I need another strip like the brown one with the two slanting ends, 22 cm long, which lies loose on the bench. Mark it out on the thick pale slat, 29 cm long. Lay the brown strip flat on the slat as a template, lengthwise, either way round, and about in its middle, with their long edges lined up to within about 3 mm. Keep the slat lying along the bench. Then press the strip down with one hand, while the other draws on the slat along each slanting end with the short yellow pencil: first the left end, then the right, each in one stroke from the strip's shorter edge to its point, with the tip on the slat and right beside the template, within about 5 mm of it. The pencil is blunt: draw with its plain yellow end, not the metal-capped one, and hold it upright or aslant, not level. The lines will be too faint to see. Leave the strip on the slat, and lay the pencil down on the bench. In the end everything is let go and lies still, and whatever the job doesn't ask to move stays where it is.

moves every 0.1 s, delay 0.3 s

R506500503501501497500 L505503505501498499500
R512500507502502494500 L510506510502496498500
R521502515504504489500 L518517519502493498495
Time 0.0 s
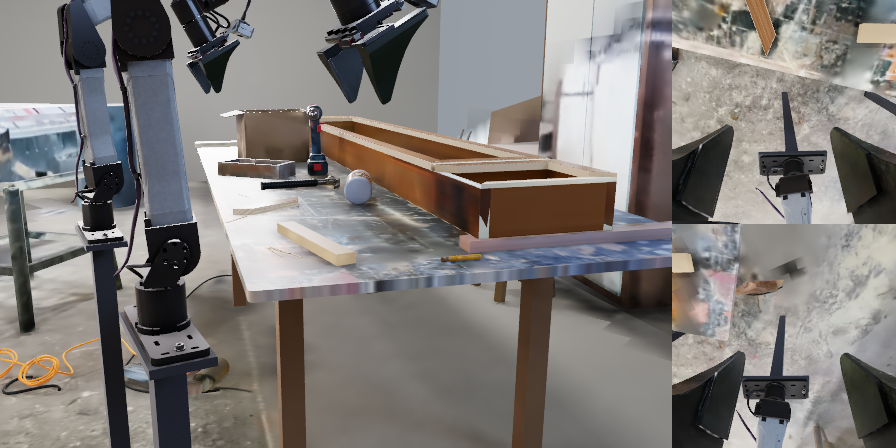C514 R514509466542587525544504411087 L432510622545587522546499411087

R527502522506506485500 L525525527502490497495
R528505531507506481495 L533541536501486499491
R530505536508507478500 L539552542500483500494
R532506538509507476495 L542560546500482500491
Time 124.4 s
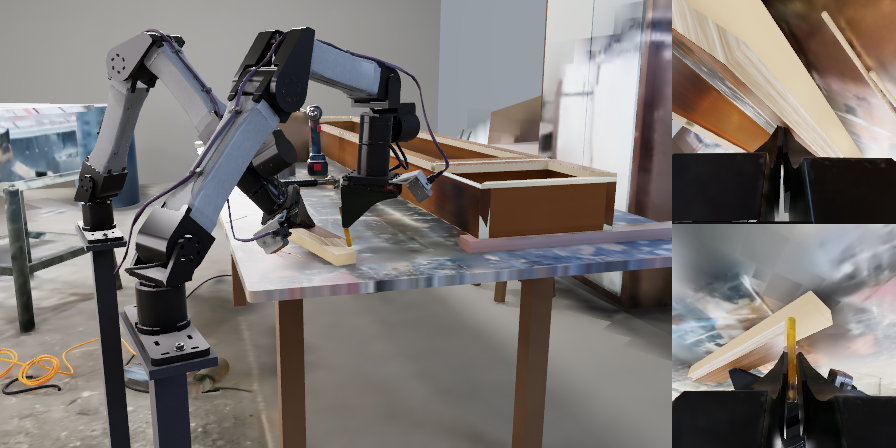C514 R507566533498600508471507404008 L489577558563573525423559523000

R543481503508490463493 L500477499497500495500
R545491504506489462493 L499467500496500493500
R546490507506489461493 L491456503496500493514
R546484510507489460493 L483445506496499493510
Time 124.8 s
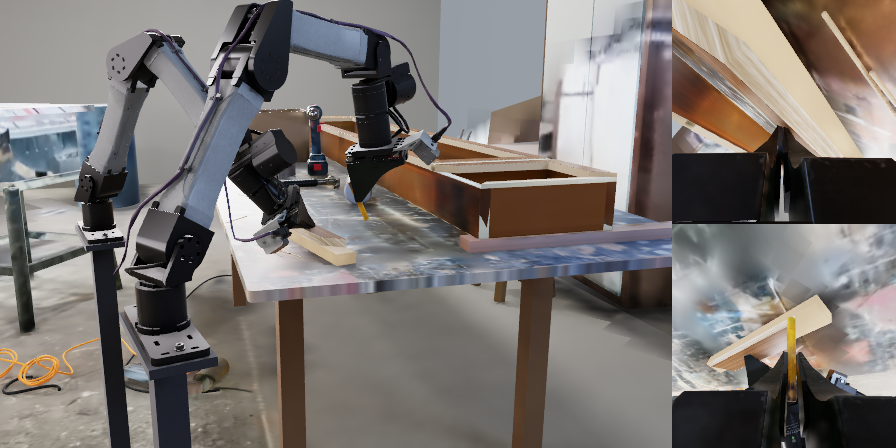C514 R515557531522596517479521405008 L489577558564573525423559523000

R546478512508490460493 L475434508497499492529
R546474513508491460493 L469429508497498492521
R544472513507492461493 L469436507497499492527
R543471513507492462493 L472444507498498493514
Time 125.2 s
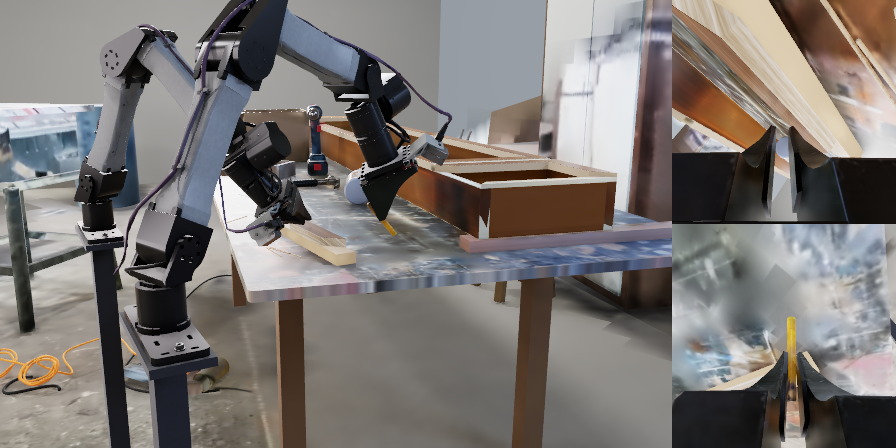C514 R527565529549585519497524403008 L483568560564574522423560523024

R541469513506492463493 L480457507499498493513
R540466512506493463493 L485465507499498493505
R540464512505493464493 L491472506499497493500
R540466511504494464493 L494473506499497493500
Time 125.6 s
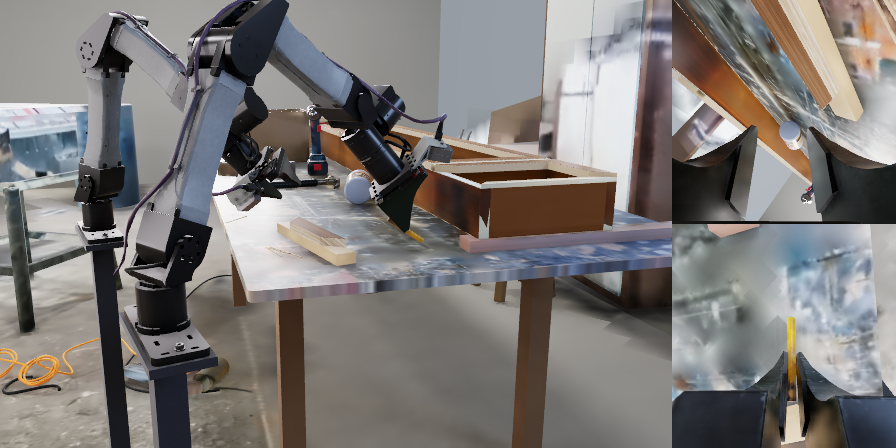C514 R537569529568569523511521403008 L476557559566573519425562523047

R540469509502494465493 L497473505499497492500
R540477507500495467493 L499472504499497491500
R537488504497496470493 L499472504498497491500
R534493503496496472493 L499472504498498491500
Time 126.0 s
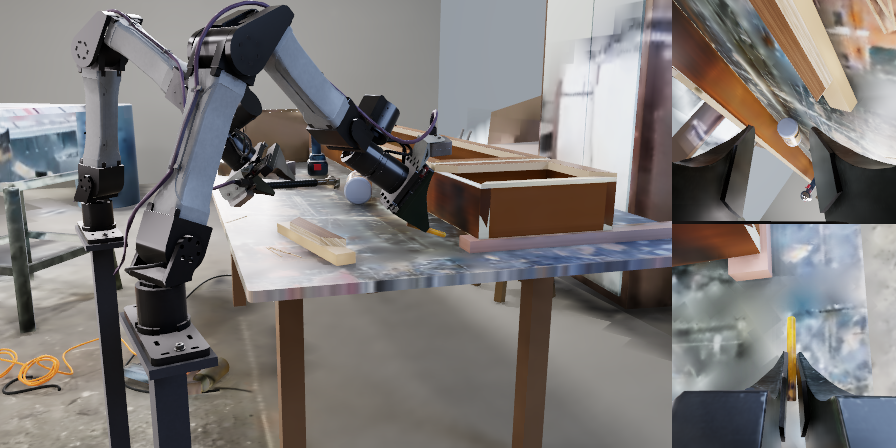C514 R545565531582551528522517404008 L474557560564574520424560523049

R527498502498497476493 L500474504499498492500
R522501502500498480493 L500481504500498494500
R514503502501498485493 L501491503501498496500
R508506502502499490493 L501497501
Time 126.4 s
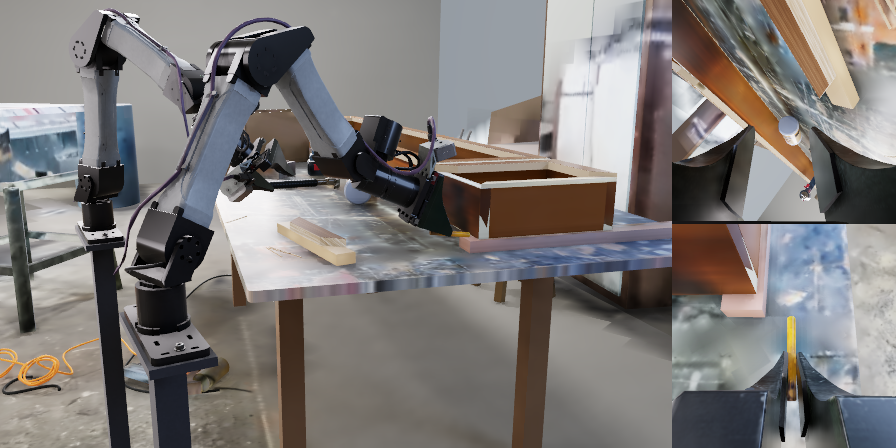C514 R555570531589535528528505404008 L474552560568571519426564521049

R504502502503499492493
R502500502504499493493
R501498502503499494493
R501498501503499495493
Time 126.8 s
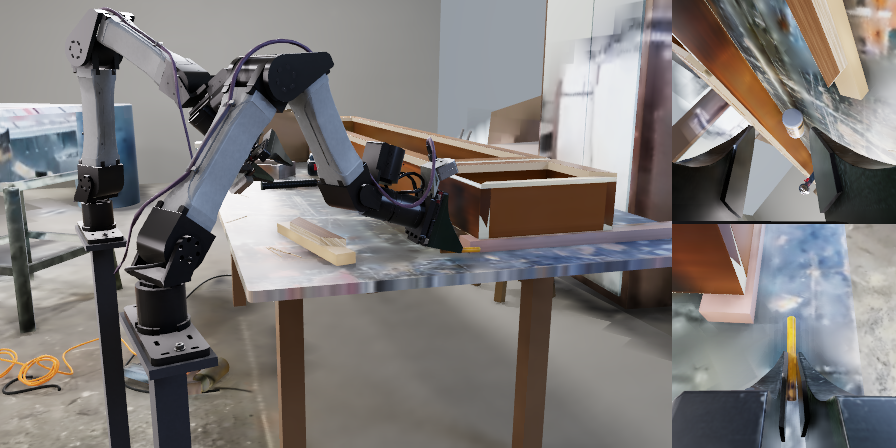C514 R558578531591530528529501404008 L474550561569569521428566521049

R501497501503499495493
R500496501503499495493
R500497501502499496493
R499498500502499496493
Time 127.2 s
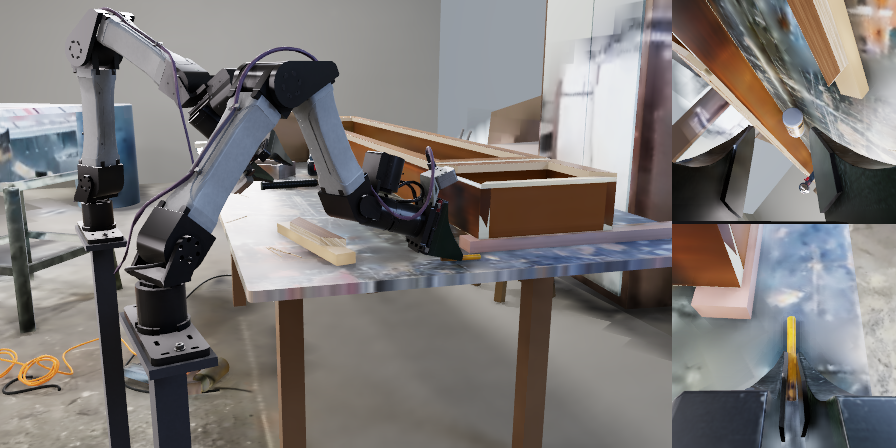C514 R558580531592528528529502404008 L474550561569569521428566521049

R499498500501499497493
R498498500501499497493
R498498500501498497493
R498498500501498497493
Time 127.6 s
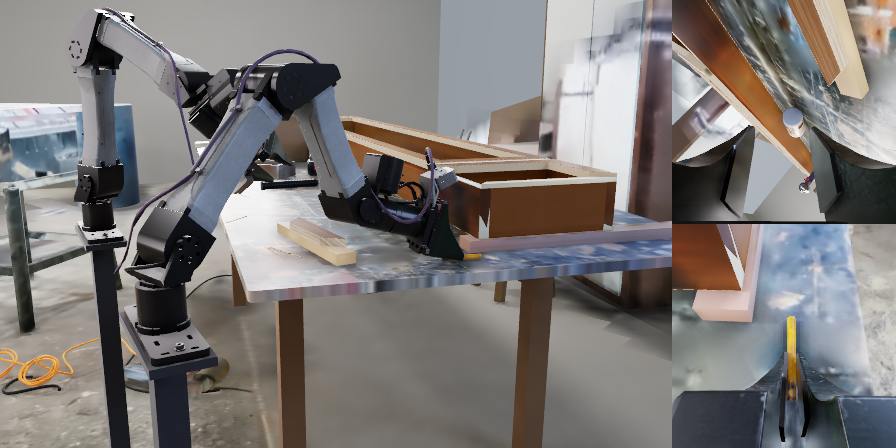C514 R558580531592527528529502404008 L474550561569569521428566521049

R498498500500498497493
R498498500
R499498501
R499498502
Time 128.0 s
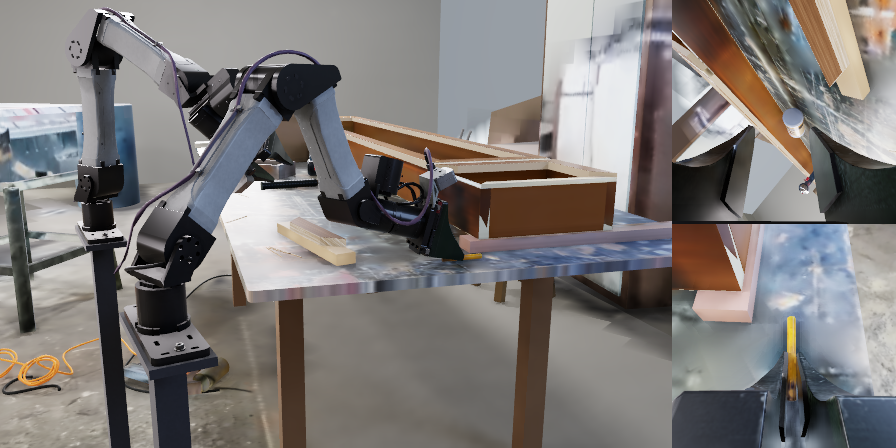C514 R558580531592525528529502404008 L474550561570568521428567520049

R500498502
R500498502
R500498503
R500498502
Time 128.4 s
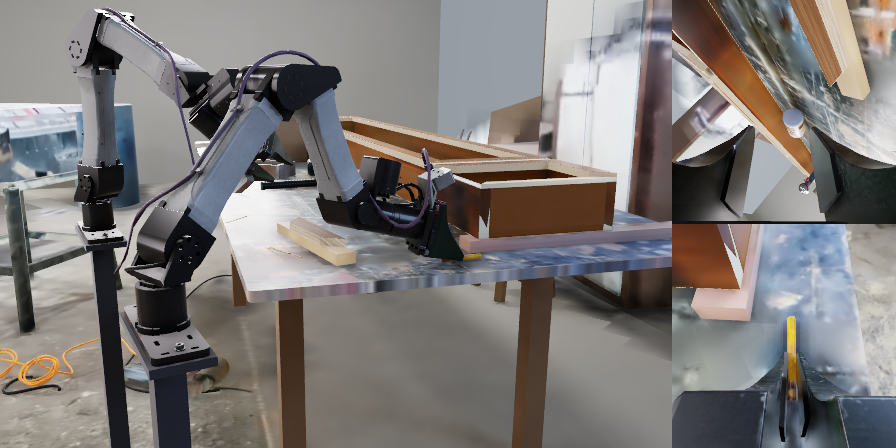C514 R558580531593525529529501404008 L474550561570568521428567520049

R500499502
R500499502
hold
hold
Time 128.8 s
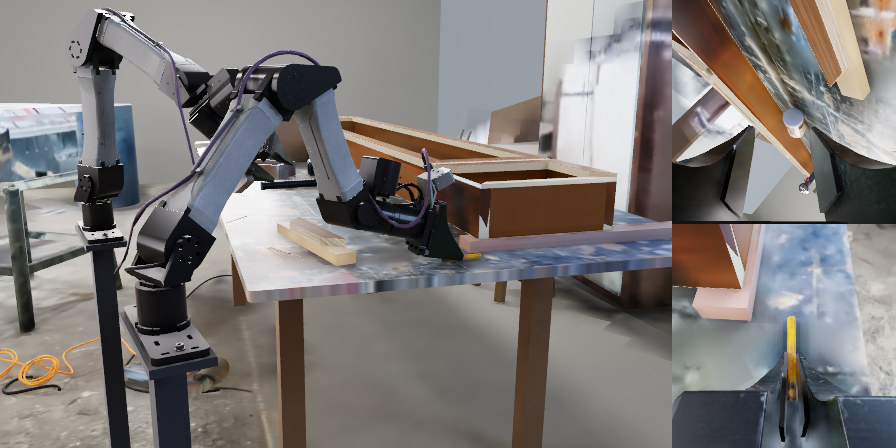C514 R558580531592524530530501405008 L474550561570568521428567520049

R500499500501501500523
R500499500501501500523
R500499500501501500518
hold
hold
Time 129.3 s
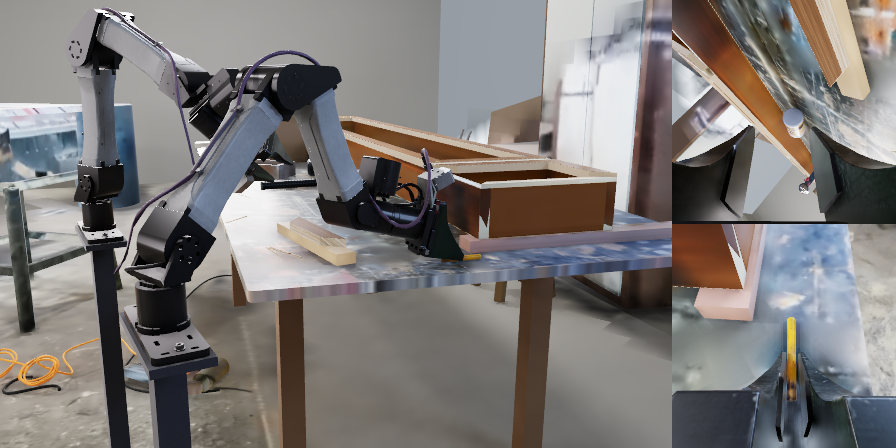C514 R558580531592524530530501405029 L474550561570568521428567520049

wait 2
R500497499500501501500
R499495498498500502500
R497482497498501502509
R494470496498501503509
R488454495498501502517
R484441494500501501512
R484440493501501499515
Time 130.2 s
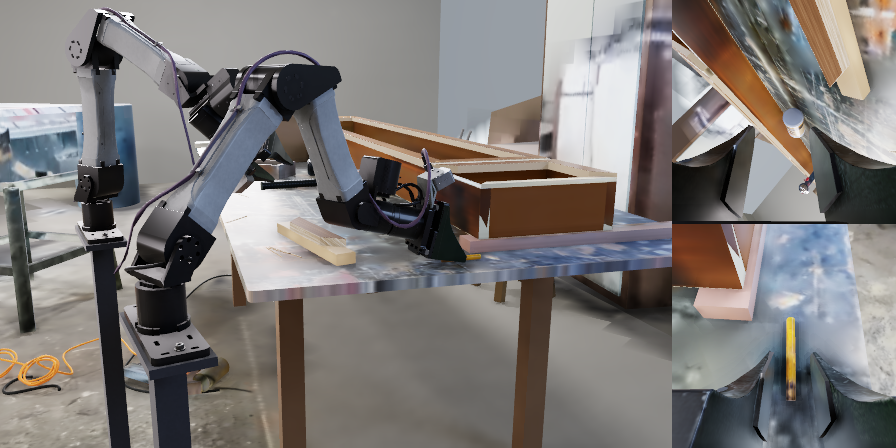C514 R558579531592526529530500405038 L474550561570568521428567520049

R482449495501501500508
R483468497500500501507
R485480496
R489488496
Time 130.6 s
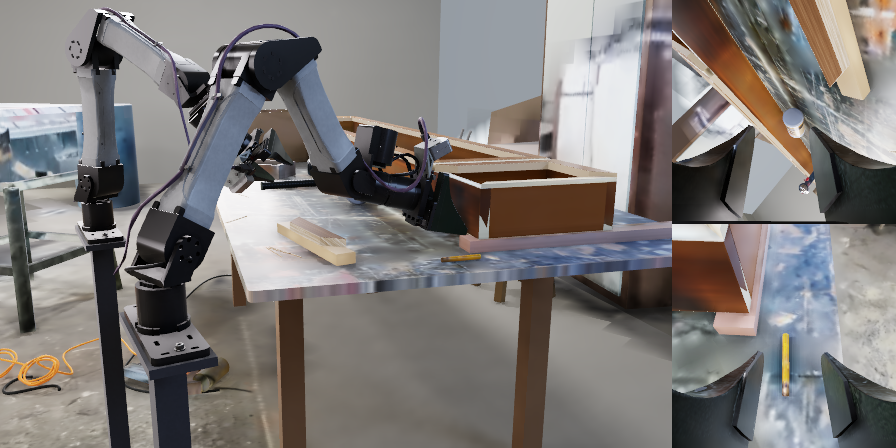C514 R556562530593522529530503404057 L474550561570568521428567520049

R491489496
R492487497
R493486497
R493485498
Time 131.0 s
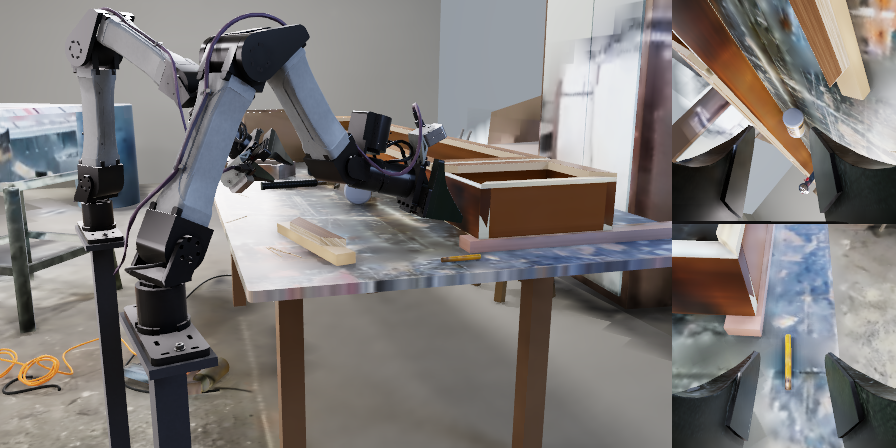C514 R554561529592524529530502405059 L474550561570568521428567520049

R493485498
R495485499
R497490499
R499499498
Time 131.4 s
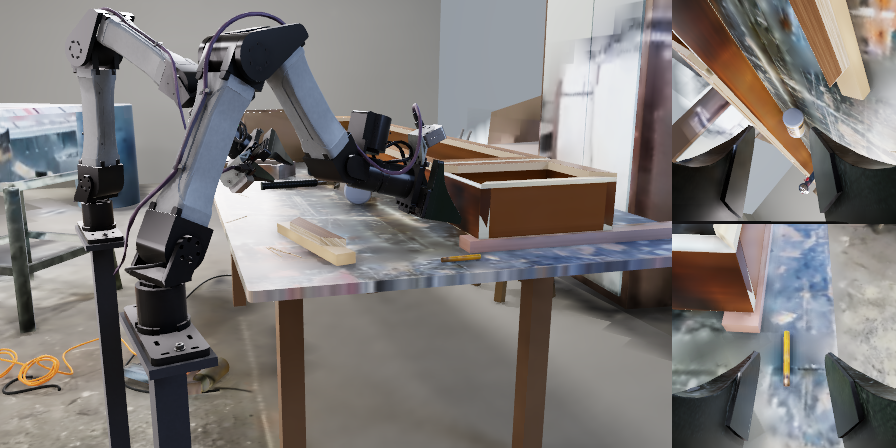C514 R553559529592525529530502405059 L474550561570568521428567520049

R499504499
R500504499
R500503500
hold
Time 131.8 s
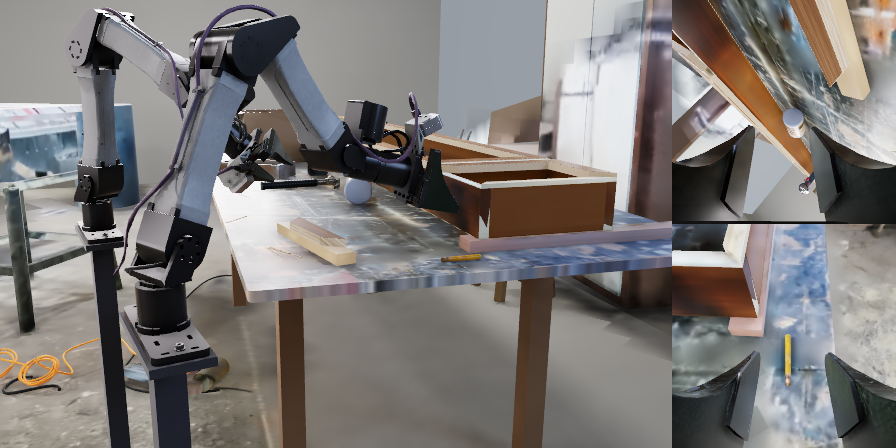C514 R552556529593524529529502404059 L474550561570568521428567520049

hold
hold
hold
hold
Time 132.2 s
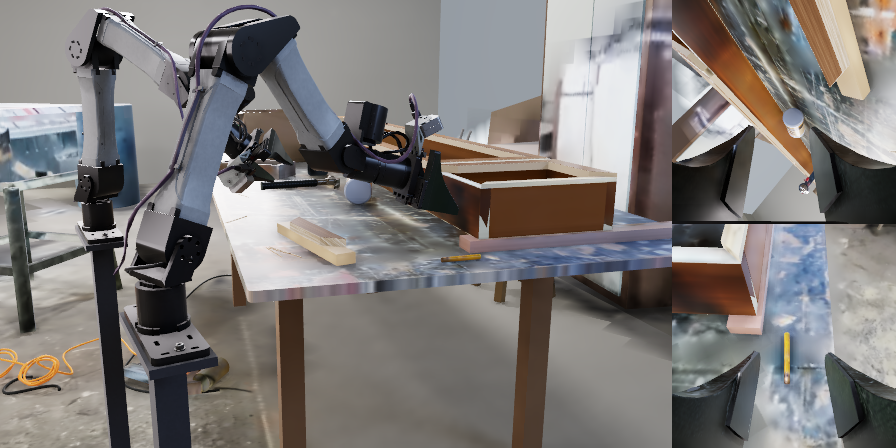C514 R552557529592525529529502404059 L474550561570568521428567520049

hold
hold
hold
hold
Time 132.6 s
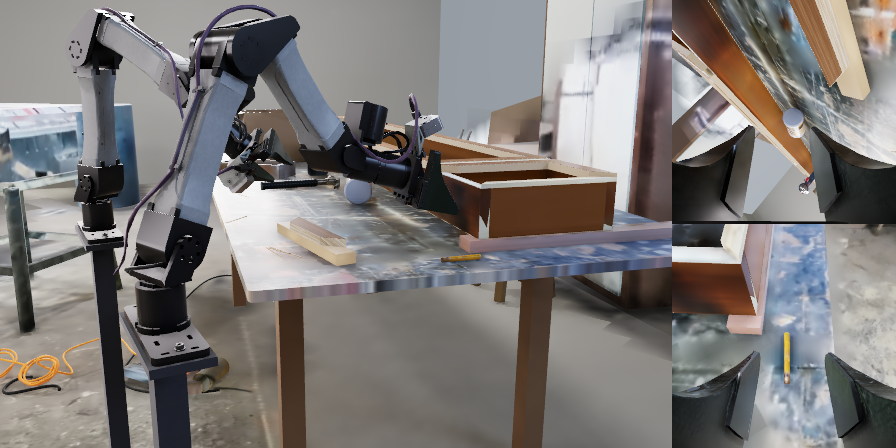C514 R552557529592525529529502404059 L474550561570568521428567520049

hold
hold
hold
hold
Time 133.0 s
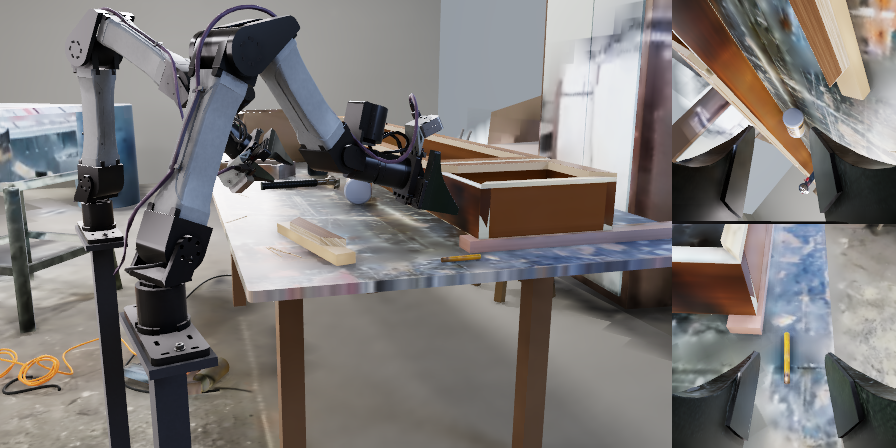C514 R552557529592525529529502404059 L474550561570568521428567520049

done
